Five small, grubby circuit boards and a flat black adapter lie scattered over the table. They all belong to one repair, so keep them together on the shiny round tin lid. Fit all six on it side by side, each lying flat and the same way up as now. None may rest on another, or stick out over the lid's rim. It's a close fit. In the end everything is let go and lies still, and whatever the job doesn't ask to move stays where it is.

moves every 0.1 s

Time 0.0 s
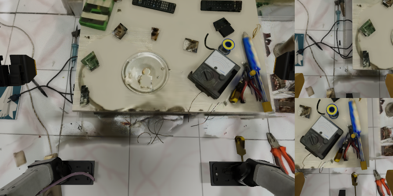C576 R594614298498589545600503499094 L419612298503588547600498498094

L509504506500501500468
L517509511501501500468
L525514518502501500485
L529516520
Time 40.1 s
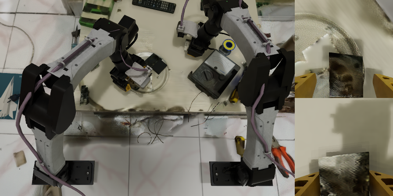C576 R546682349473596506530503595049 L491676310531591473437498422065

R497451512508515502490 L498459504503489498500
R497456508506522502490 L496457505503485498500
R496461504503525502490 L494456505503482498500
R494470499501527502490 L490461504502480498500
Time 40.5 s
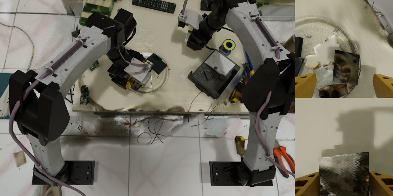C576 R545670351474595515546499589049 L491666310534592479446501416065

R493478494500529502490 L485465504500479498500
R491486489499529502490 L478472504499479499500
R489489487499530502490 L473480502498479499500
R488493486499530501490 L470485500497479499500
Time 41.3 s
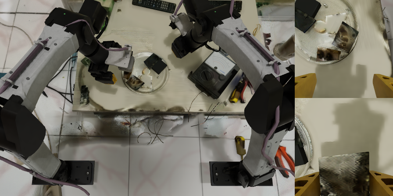C576 R535668339484596522584501554049 L476657313539592492481499402065

R489492488502531501490 L470489503499480499500
R489493489502532501490 L470488502499480499500
R489493488502532501490 L470488502499480499500
R490493488503532501490 L470488503500480499500
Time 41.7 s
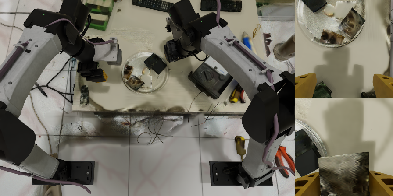C576 R529668334491596525595501531049 L468655315540591499499499400065

R490493488503532501490 L469487503500480500500
R490493487503532501490 L469487503500480500500
R491493487503532501490 L469488502500480500500
R491493488503532501490 L468490503500480500500
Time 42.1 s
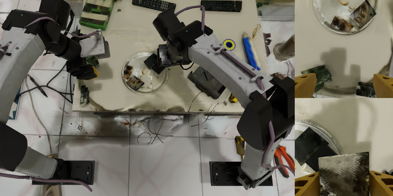C576 R523668327499597526600500504049 L459651317541591506517499402065

R491493488503532501490 L468491503500480500500
R489492490504532501490 L469494505500480500500
R486491493505532502490 L471496505500480501500
R484492496506532502490 L473503507499480501500
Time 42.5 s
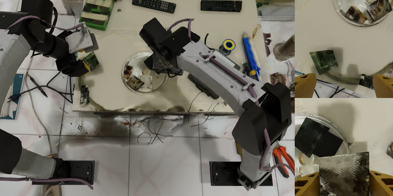C576 R519666320506597525597499478049 L451650320539591514535500406065

R485498496505532501490 L475508509499480501500
R485504495504531500490 L482514509499480500500
R485507493503531500490 L488519508498480500500
R485512494503531500490 L492522506497481500500
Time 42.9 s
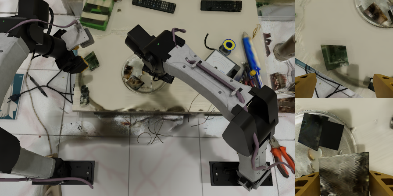C576 R513665315513596523588500453049 L447655325536591522550501413065

R486514497504529500490 L493521505497482500500
R491515501504523499490 L494517502496486501500
R495516504504515499490 L495514499496489501500
R496516507504509499490 L495513499497492501500
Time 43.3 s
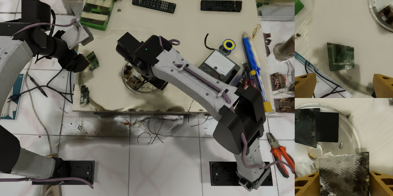C576 R510668312516596522578501437049 L446658328533590527560502420065

R498516506503506498490 L496514498497494501500
R499519505502504497490 L496513498496495501500
R500522503501503496490 L497513498497496501500
R501524502500502496490 L497513499497496500500
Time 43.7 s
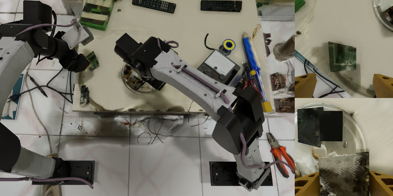C576 R508669313515596523576504435049 L446659329532591527563501422065

R502525502500502496490 L498512498497496500500
R503523502500502496490 L498512497497496501500
R503520502500502495490 L498511497497497501500
R503517502500502495490 L498510496497497501500
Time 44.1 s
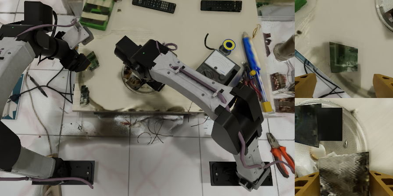C576 R508671312515596523576504435049 L445660329532591528564501423065

R503516503500502496490 L498509496497498501500
R504514503500502496490 L498508496497498501500
R504514504500502496490 L498508496497498501500
R503512503500502497490 L499507496
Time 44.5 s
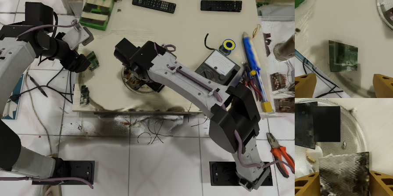C576 R508674312518596522575501434049 L445662328531591527565500424065

R502506503 L499505497
R501501503 L500502499
R501499502
hold
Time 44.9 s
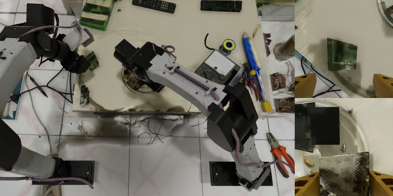C576 R509675313519596522575501434049 L445662328531592526566499424065

hold
hold
R500504501 L502508502500500500524
R500508502 L504515504500500500524
R501514500 L505524504499500500511
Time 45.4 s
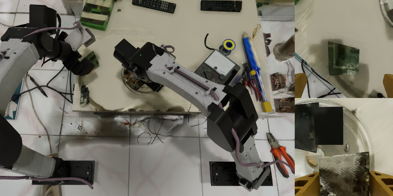C576 R508676314517596524575503434049 L446665330531591527565501424088

R502517498 L505527504
R503515498 L503519502
R503514498 L502516501
R502513499 L501513502
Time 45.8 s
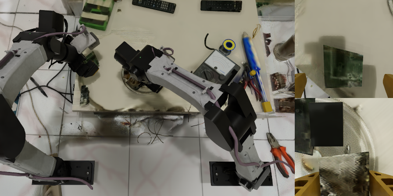C576 R508680314517596524575503434049 L447672331531591527565500424088

R503512498 L501513502
R503512498 L501513500
R503510498 L501509500
R503509498 L501507500
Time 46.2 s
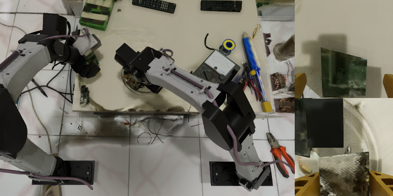C576 R508682314518596524575503434049 L448676331531591526565500424088

R503509498 L501507501
R503509499 L501509501
R503510499 L501510501
R503509498 L500507500
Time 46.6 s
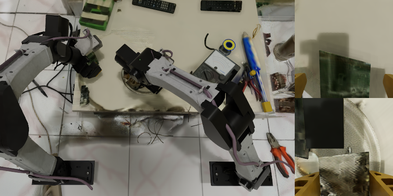C576 R507683314517596524575503434049 L448679332531591526565500424088

R503507498 L500503499
R503505498
R503505498
R503504499
R503504499
R502504499
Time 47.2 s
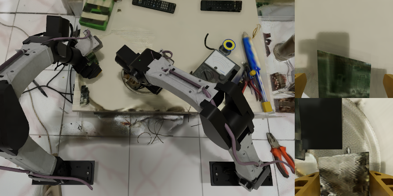C576 R508684314518596523575502434049 L448679332531592526565499424088

R502503499
R502502499
hold
hold
